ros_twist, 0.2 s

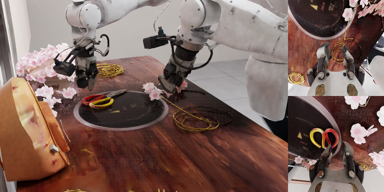R 532 -290 50, 3 3 -100, 49 -87 -1, 30. L 333 -36 115, 10 -40 -91, -94 -33 4, 37. Camera 747 725 438, -36 -85 -38, -92 39 0

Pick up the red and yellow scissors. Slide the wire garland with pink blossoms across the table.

right_twist: {linear: {x: 0.000, y: 0.001, z: 0.002}, angular: {x: 0.00, y: -0.01, z: -0.01}}
right_gripper: {position: 0.030}
left_twist: {linear: {x: -0.022, y: -0.057, z: -0.021}, angular: {x: 0.05, y: 0.09, z: -0.15}}
left_gripper: {position: 0.036}
